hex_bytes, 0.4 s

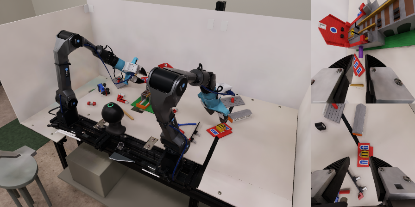R 274 607 776, 37 89 25, 55 0 -83, 55. L -75 618 1158, 74 63 24, -37 68 -63, 28. Camera 840, 0 57 82, 100 0 0

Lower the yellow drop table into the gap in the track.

7CF85C86F7D281E84B6BB800800800800800800B14
